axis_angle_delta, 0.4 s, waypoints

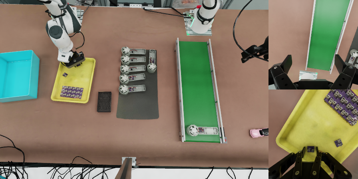R 352 -382 19, 0 0 -100, 54 -84 0, 46. L 551 508 466, -5 5 -100, 12 -99 -6, 88. Camera 885 23 1039, -32 0 -95, -2 100 1

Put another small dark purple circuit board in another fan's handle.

right position: -0.1 -0.2 0.0; rotation: -0.13 -0.13 0.98 0.3; gripper: 0.3
left position: 0.0 0.0 0.0; gripper: 8.9
